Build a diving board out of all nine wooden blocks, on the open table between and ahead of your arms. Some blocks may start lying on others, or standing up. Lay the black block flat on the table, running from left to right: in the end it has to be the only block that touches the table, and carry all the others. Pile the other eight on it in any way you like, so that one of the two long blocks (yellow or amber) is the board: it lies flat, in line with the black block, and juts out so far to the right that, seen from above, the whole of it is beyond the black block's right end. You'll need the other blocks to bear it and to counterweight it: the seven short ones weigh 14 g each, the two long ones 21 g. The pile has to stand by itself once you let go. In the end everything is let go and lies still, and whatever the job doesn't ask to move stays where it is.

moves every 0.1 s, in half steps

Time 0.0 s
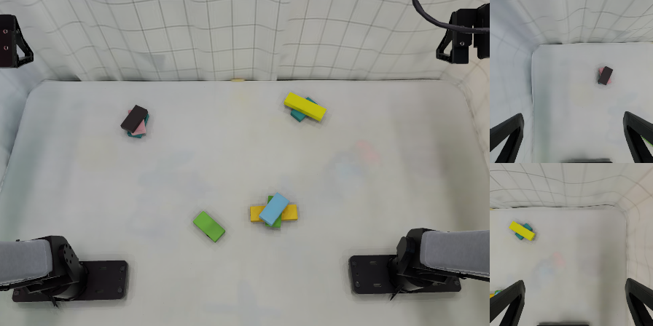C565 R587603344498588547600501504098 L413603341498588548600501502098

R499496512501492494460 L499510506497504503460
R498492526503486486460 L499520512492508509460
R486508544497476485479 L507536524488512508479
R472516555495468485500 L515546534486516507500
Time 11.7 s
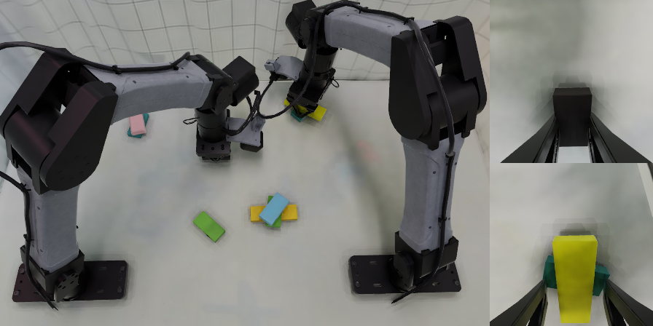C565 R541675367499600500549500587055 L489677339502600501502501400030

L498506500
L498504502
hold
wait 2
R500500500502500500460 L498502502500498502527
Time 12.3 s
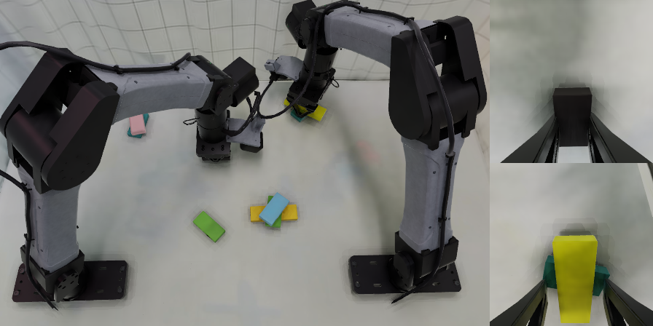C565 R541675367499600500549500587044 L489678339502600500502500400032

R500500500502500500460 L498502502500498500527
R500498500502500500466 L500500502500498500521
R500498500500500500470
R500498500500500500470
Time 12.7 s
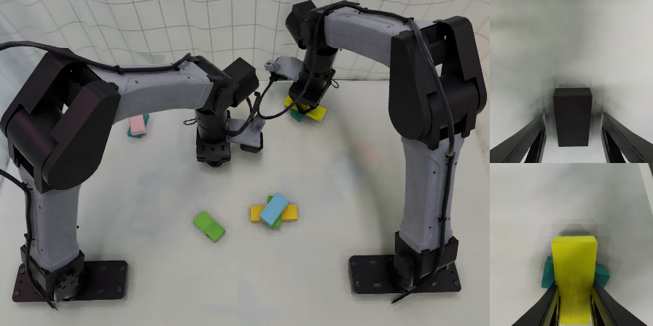C565 R541676367499600500549500587030 L489678339502600500502500400055

R500498500502500500470
L503470507502498498500
L510440512507498495500
L515430517510498492500
R496464507506500501490 L518400504513490488500
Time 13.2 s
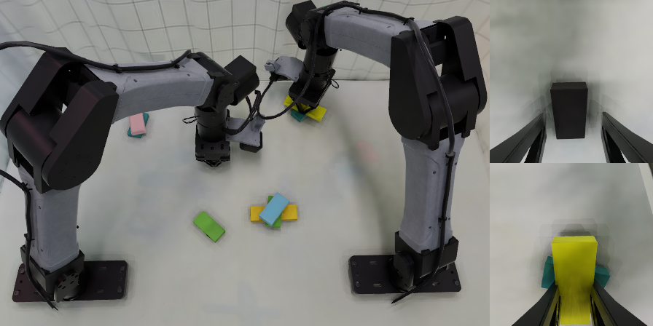C565 R541676367499600500549500587030 L488676338500600498502498400055

R495430513509500504490 L513372478510482490500
R479420504509492504490 L514380456511478488500
R461410500513486505490 L519406449513474486500
R446406497515480507490 L506436432508472491500
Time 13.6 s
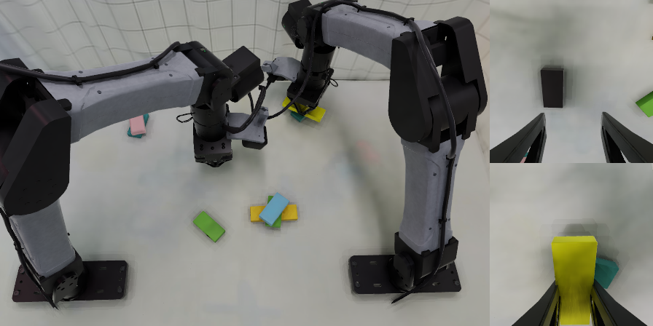C565 R538672364500600498546502589030 L490662330503600502509501400055

R455416501515482507490 L493462437501476496500
R450428495515480507490 L493476435501474496500
R439436487513478507490 L499480430504472493500
R426438474511472506490 L503480417504470491500
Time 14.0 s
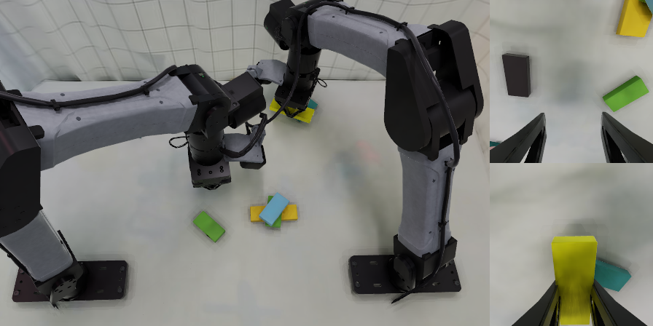C565 R530668359500600498535502593030 L489661317501600500518500402055

R443440488513480507490 L505476446506476491500
R447444491513480507490 L503478447504474491500
R441448487511478506490 L503484439504472493500
R430452481509474506490 L501486420502470492500
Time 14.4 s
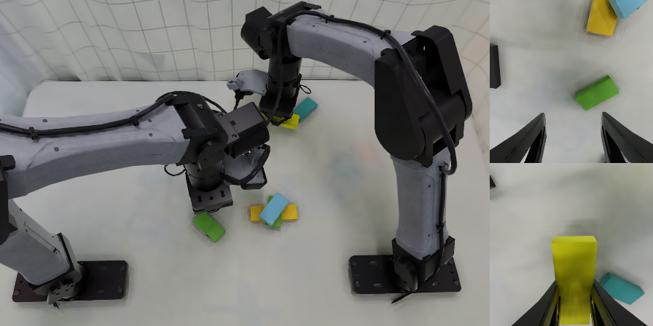C565 R522667354500600498524502597030 L489661306501600501526501403055

R441456487509478506490 L503484446504474493500
R442464485509478506490 L501484447504472493500
R439470481507478506490 L503488439502472492500
R426470472507474506490 L501488427502472492500
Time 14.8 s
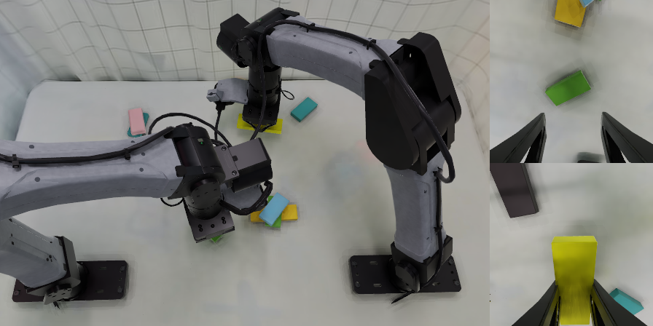C565 R512665348499600500511500599030 L489661295501600501534501406055

R420478473507474506490 L502486441502472492500
R427490478505476505490 L501486457502476492500
R439496487505480505490 L500486471502480492500
R448494493505484505490 L501486478502484492500
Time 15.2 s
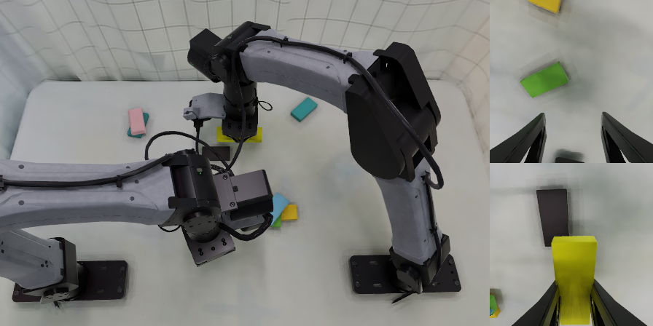C565 R503666342498600500499500600030 L489662287501600501541501409055

R465496501505492503490 L503488486501488494500
R476500505503496503490 L503490495501490494500
R486504509 L502494498501492496500
R490504508503502503490 L500494500501494496500
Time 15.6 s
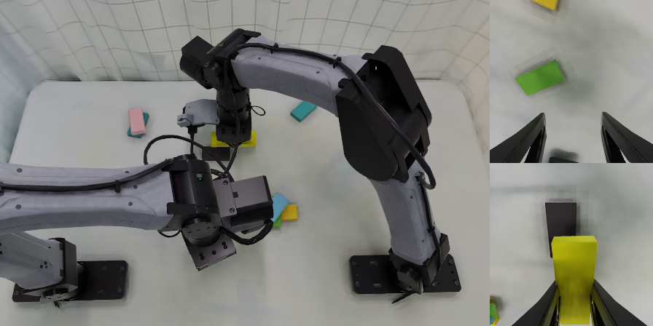C565 R500668341498600500496499600030 L489662286502600501544501410055

R493506505 L500496500500496498500
R500512500498502498490 L498498500
R503514497 L500500500
R503514497 L498500500500496500500
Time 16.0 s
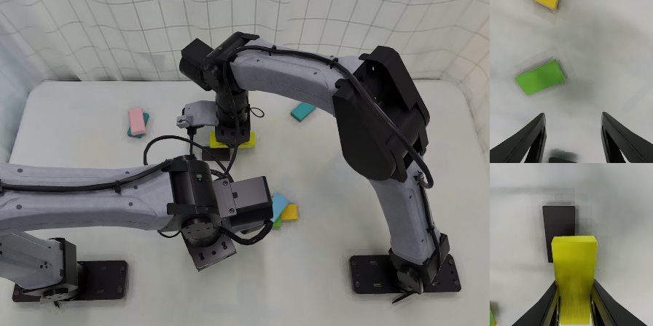C565 R500670341498600500496499600030 L489662286502600501544501410055

R500510498
R500504500
hold
hold
